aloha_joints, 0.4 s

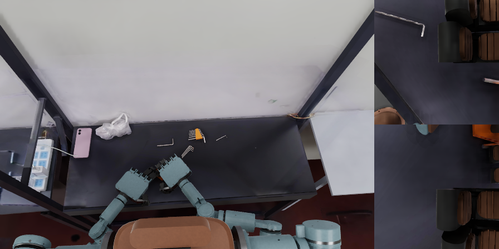R joints 114 -102 8 67 -52 -46 -110, 344 24 24, -12 -18 -98, -98 -16 15, 76, tips -75 -64 115, -93 -151 119, -71 -165 115, -14 -82 62, 6 -92 53. L joints -71 -75 -50 111 -137 14 -40, 295 128 22, -18 3 -98, 96 -21 -18, 118, tips -80 58 118, -106 189 104, -82 203 99, -12 82 61, 8 92 53. Camera -28 -20 1284, 45 -3 -89, -5 -100 1
[-1.232, -1.301, -0.866, 1.937, -2.391, 0.242, -0.703, 0.80, -0.080, 0.058, 0.118, -0.106, 0.189, 0.104, -0.082, 0.203, 0.099, -0.012, 0.082, 0.061, 0.008, 0.092, 0.053, 1.984, -1.781, 0.144, 1.166, -0.906, -0.799, -1.916, 0.52, -0.075, -0.064, 0.115, -0.093, -0.151, 0.119, -0.071, -0.165, 0.115, -0.014, -0.082, 0.062, 0.006, -0.092, 0.053]

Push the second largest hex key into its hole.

[-1.232, -1.301, -0.866, 1.937, -2.391, 0.242, -0.702, 0.79, -0.080, 0.058, 0.118, -0.106, 0.190, 0.104, -0.082, 0.203, 0.099, -0.012, 0.082, 0.061, 0.008, 0.092, 0.053, 1.982, -1.780, 0.143, 1.169, -0.903, -0.787, -1.915, 0.53, -0.075, -0.064, 0.115, -0.093, -0.150, 0.119, -0.071, -0.165, 0.115, -0.014, -0.082, 0.062, 0.006, -0.092, 0.054]
